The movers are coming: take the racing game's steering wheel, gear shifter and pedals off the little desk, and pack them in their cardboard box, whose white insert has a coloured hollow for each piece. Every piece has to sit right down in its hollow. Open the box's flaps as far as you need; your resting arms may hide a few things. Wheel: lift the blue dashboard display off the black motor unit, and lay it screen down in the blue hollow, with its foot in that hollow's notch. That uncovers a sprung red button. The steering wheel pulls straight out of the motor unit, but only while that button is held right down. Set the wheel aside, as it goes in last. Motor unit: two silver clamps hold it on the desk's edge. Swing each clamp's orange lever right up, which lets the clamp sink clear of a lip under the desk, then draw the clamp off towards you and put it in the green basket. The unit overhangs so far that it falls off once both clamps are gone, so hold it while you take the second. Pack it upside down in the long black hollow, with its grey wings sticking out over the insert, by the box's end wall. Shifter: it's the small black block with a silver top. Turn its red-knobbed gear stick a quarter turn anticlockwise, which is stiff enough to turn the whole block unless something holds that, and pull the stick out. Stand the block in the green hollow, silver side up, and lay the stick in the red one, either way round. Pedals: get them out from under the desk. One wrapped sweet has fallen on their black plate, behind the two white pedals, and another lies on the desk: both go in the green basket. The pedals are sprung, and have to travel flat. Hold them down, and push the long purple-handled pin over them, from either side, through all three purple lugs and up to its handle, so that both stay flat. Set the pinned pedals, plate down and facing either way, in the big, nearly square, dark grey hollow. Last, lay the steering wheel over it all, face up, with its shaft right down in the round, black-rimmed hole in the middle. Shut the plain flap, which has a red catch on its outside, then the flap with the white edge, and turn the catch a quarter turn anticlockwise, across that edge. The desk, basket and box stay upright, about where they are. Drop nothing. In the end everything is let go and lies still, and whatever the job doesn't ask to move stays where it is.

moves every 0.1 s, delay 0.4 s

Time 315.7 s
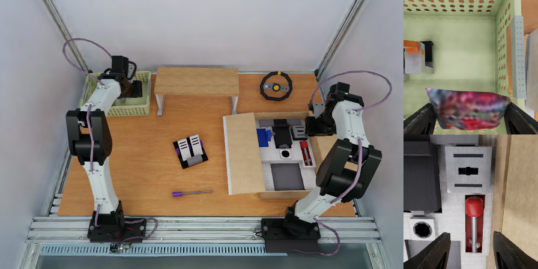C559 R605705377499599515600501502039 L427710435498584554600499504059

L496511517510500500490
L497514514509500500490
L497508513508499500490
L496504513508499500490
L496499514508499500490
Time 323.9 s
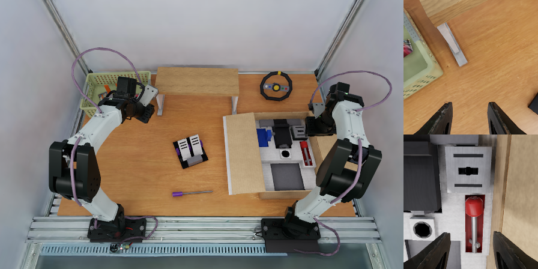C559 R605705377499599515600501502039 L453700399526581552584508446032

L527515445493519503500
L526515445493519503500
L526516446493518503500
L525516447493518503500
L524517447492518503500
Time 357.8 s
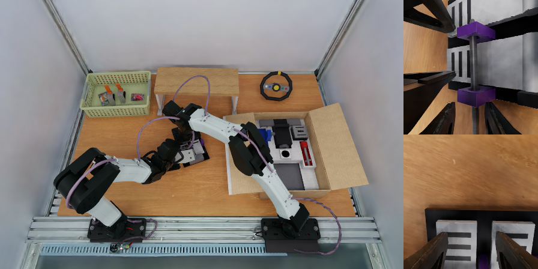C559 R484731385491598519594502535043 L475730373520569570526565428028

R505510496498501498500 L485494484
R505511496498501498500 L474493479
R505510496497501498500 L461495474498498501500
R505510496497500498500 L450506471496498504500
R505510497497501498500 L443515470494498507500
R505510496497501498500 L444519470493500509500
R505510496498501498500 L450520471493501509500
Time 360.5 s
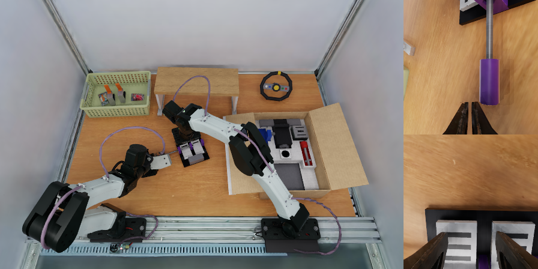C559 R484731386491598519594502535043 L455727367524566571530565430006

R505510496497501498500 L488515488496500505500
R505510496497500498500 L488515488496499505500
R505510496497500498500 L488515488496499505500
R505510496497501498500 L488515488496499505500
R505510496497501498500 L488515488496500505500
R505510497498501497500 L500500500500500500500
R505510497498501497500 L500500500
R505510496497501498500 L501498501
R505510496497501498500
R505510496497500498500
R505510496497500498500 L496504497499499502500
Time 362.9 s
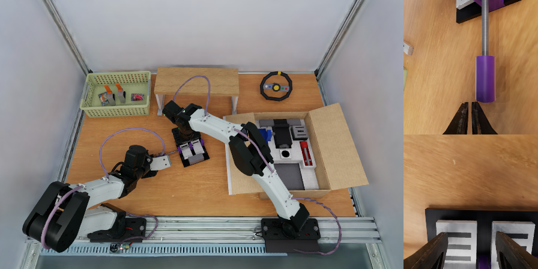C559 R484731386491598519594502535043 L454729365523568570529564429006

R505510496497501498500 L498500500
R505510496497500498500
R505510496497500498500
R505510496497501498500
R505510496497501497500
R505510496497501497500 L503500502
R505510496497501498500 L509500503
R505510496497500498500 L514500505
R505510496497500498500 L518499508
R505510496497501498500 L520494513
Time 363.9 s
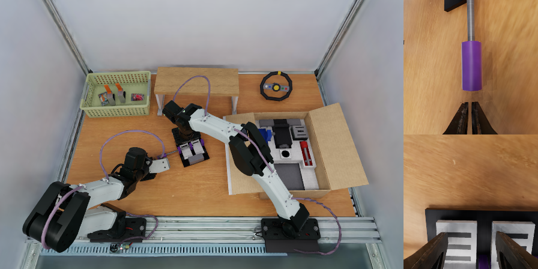C559 R484731386491598519594502535043 L452731364521569569527564428006

R505510496497501497500 L521489517503498497500
R505510497498501497500 L522488518504498496500
R505510496497501498500 L522488518504498496500
R505510496497501498500 L523489517504498496500
R505510496497501498500 L523489517504498495500
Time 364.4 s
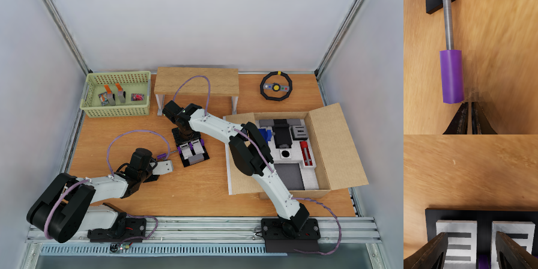C559 R484731386491598519594502535043 L456734363519573566523562425005

R505510496497500498500 L519488515504498495500
R505510496497501498500 L518488515504497495500
R505510496497501498500 L518488514504497495500
R505510496497501497500 L519490514504498495500
R505510496497501497500 L519490514504498495500
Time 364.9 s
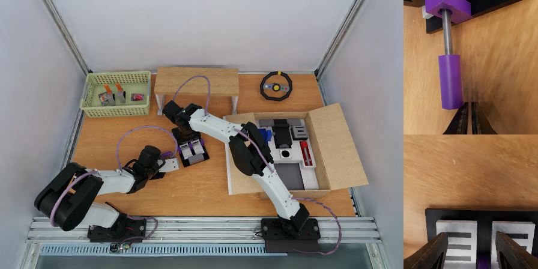C559 R484731386491598519594502535043 L461734366519573566523562425005

R505510496497501498500 L518490514504498496500
R505510496497501498500 L519489514504498495500
R505510496497501498500 L518489514504498495500
R505510496497500497500 L514490512503498495500
R505510496497501498500 L512490510503498496500
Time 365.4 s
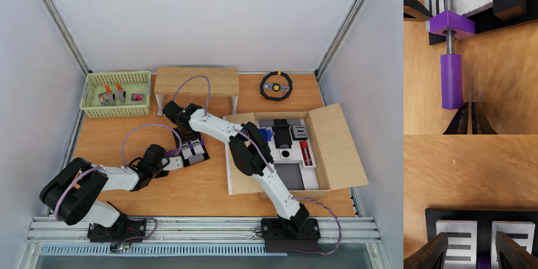C559 R484731386491598519594502535043 L464734367518573566523562425005

R505510496497501498500 L511490510503499496500
R505510496497501498500 L511491509503499496500
R505510496497500498500 L510491508503499496500
R505510496497500497500 L510492508503499496500
R505510496497501497500 L510492508503499496500
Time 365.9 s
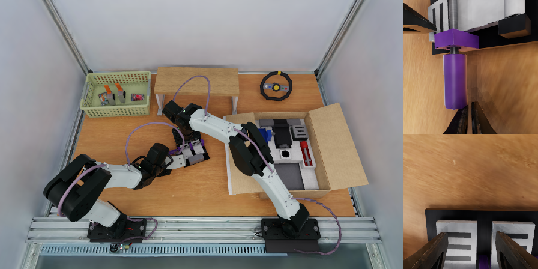C559 R484731386491598519594502535043 L466733368518572567524562426005

R505510496497501498500 L510492508503499496500
R505510496497501498500 L510492508503499496500
R505510496497500498500 L510492508503499496500
R505510496497501498500 L509492508503499496500
R505510496497501498500 L506493506502499497500
R505510496497501497500 L506493505502500497500
R505510496497501497500 L506493505502501497500
R505510496497501498500 L506493505502501497500
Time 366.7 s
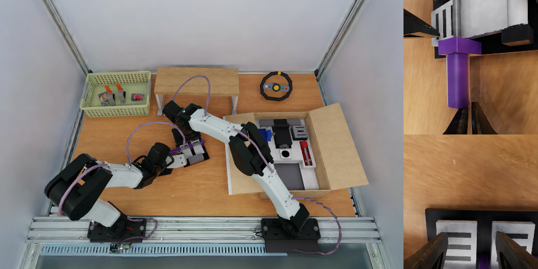C559 R484731386491598519594502535043 L467733369518572567525563426005

R505510496497500498500 L506493504502501497500
R505510496497500498500 L506493504502501497500
R505510496497501498500 L506493504502501497500
R505510496497501497500 L506493504502501497500
R505510496497501497500 L506493504502501497500
R505510496497501497500 L506493504502501497500
R505510496497500498500 L506493505502501498500
R505510496497500498500 L506494504502501498500
R505510496497500498500 L505494504502501498500
R505510496497501498500 L505494504502501498500
R505497496497501497500 L496491499502501498500
R505484496497501497500 L487489493502501498500
R505472496497500497500 L477477489502501498500
R504460495498500498500 L469471484
R505461495498496498500 L464475478495502502500
R506466494499491498500 L463486472489503505500
R506474494498490498500 L470502471485504507500
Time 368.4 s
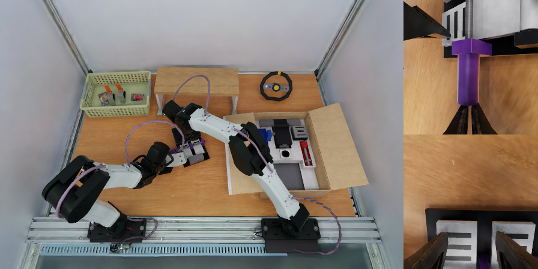C559 R485730386492598518594501535043 L467727370521567571530565430005

R506479493498484497500 L480509467482505501500
R504478494499480498500 L488514462479506494500
R503479494500475498500 L492515457477506488500
R503480493500473498500 L496511456477506484500
R503480493499471498500 L500509456477506480500
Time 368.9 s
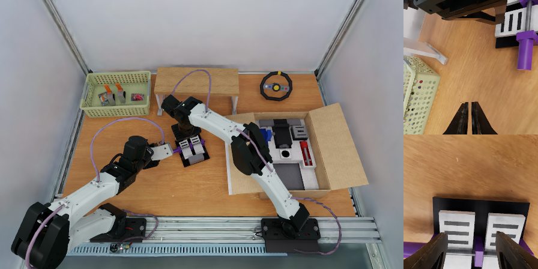C559 R486724385494599515591499542043 L457709369524561575536567435005

R504479492499471498500 L502509455476506479500
R505479492499470498500 L503509454476506477500
R504478492499470499500 L505506453476507476500
R504478492499470499500 L507504452476507475494
R504478492499470499500 L509503453476508475494
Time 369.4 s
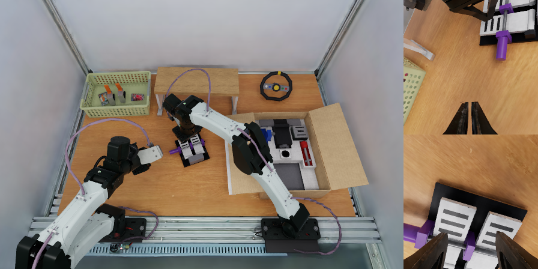C559 R487724384494599511575497566043 L453706359539564566545549425005

R503478493499478500500 L511505460480508480500
R502477493500480500500 L511504461482508481500
R501477494500482501500 L512503463484508483500
R500476494500482501500 L510501465485507483500
R500476495500486501500 L509501470488507485500
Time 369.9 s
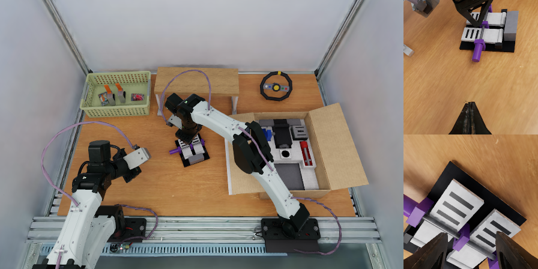C559 R489724383494600507549497587043 L451703350556562555554523419000

R500476495500482501500 L510503474490507489500
R501477494499479501500 L510505479491506491500
R502479493499475500500 L510505482492505493500
R503481492498472499500 L509505484492504494500
R503482492498471499500 L507505485492504495500
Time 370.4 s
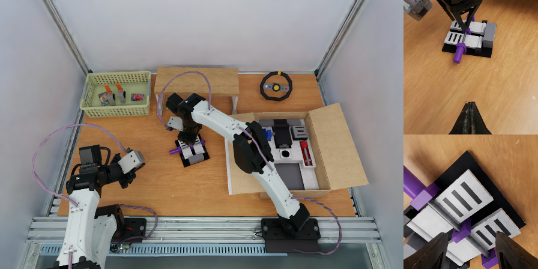C559 R490723382495600505532497595043 L452701344565558549554509416000

R503482491498470498500 L507506486492504495500
R504482490498470498500 L507506486492503495500
R504481490498470498500 L507506486492503495500
R505481490498470498500 L507506486493503495500
R505481490497470498500 L506506486493503495500
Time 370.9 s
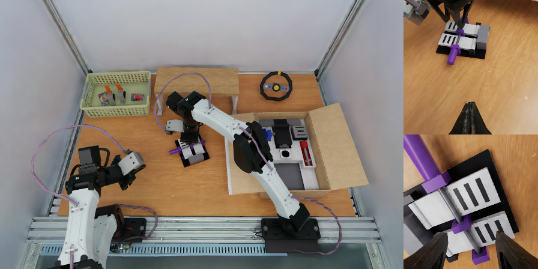C559 R490723381496600502503498600043 L452701343567557547552508415000

R504482491498478499500 L506506486492503495500
R503482492498486500500 L507506486492503495500
R503483492498493500500 L507506486492503495500
R502482493498496501500 L506506487493503495500
R501482493 L506506487493502495500
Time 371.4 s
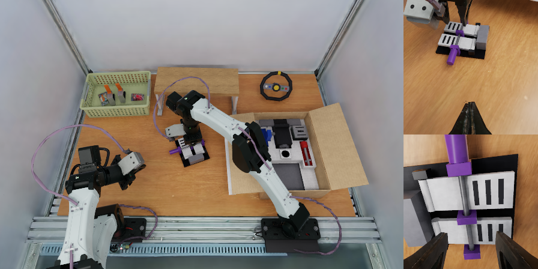C559 R491722380499600499470501596043 L453701343567557547552508415000

R501482494 L506506487492503495500
R500482494 L506506486492503495500
R500482494 L506506487492503495500
R500482494 L506506486493502495500
R500482494 L506506487493502495500
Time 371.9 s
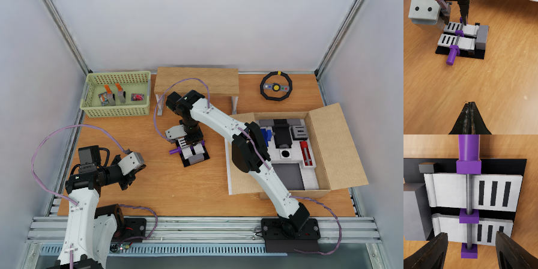C559 R491722380499600498465501594043 L453701343567557547552508415000

R500482494 L506506487493502495500
R500482494 L506506487493502495500
R500482494 L506506487493502495500
R500482494 L506506487493502495500
R500482494 L506506487493503495500
R500482494 L506506487493502495500
R500483495 L506506487493502495500
R500485495 L506506487492502495500
R500485496 L506506487493502495500
R500486496 L506506487493502495500
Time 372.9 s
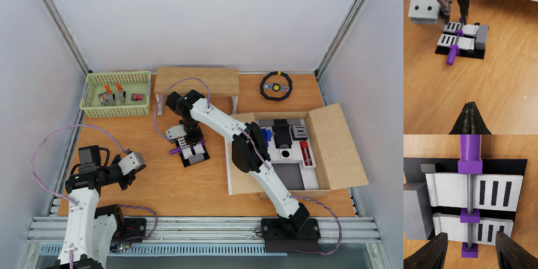C559 R491722380499600498465502594043 L453701343567557546552508415000

R500486496 L506506487493502495500
R500486496 L506506487493502495500
R500486496 L506506487493502495500
R500486496 L506506487493502495500
R500486496 L504507489494502497500
R500486496 L503507492495501498500
R500486496 L502506494496501499500
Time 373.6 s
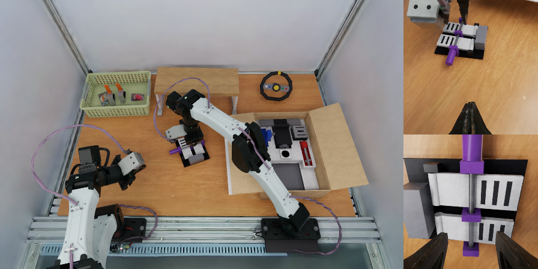C559 R492721380499600498465502594043 L453701342568557545551507414000

R500486497 L501506495497501499500
R499487498 L501506495497501499500
R499488499 L501506495497501499500
R499489499 L501506496497501499500
R500491499 L501506496497501499500
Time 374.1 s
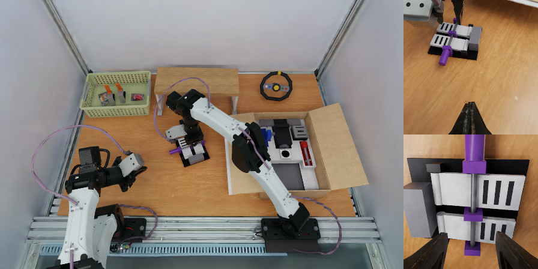C559 R492721379499600497465503593043 L454701341570557543551503414000

R500492498 L501506496497500499500
R500492499 L501506496497500499500
R500492499 L501506496497500499500
R500492498 L501506496497500499500
R500492499 L501506496497500499500
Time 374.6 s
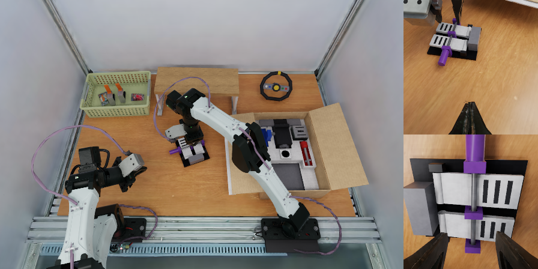C559 R492720379499600497465503593043 L454701340570556543550503414000

R500492499 L501506496497500499500
R500492498 L501506496497500499500
R500492499 L501505496497500500500
R500492499 L501503498
R500492498
R500492498
R500492498
R499499499
R498507499
R498513499
R497517499
R495514501
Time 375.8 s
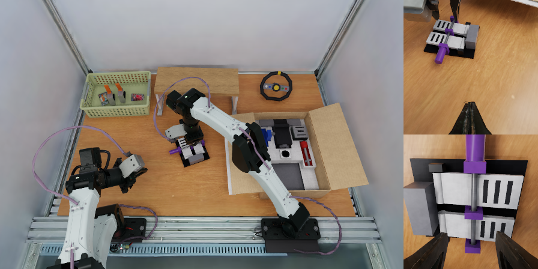C559 R492720379499600497464503593043 L454702340571557542551501414000

R494511502502500502500
R495510501
R496509500
R497510499
R497509499
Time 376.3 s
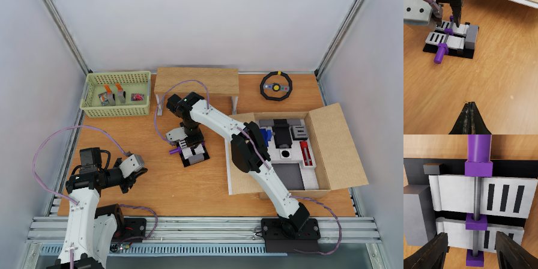C559 R492726379500600496465504593043 L454702340571557542551500414000

R496508500
R497506499
R497504499
R497503499
R497501499
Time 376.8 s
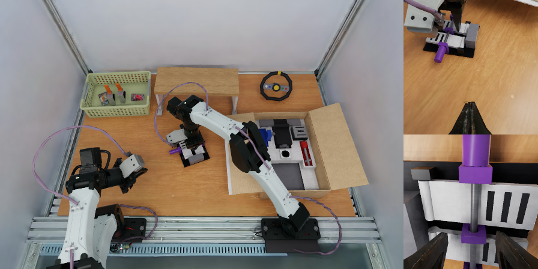C559 R492729379500600496465504593043 L454703340570557542551500414000

R497501499
R497501499
R497500499
R497501499
R497500499
R497501499
R497501499
R497500499
R497501499
R497501499501500501464
R497501499501500501464
R498501498501500501477
R498501498501500500488
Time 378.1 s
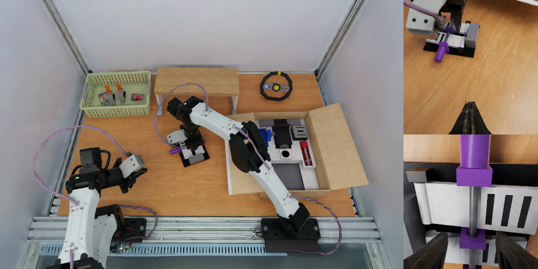C559 R492730379500600496465503593043 L454703340570558542551500414000

R499501498501500500488
R499501498501501500488
hold
hold
hold
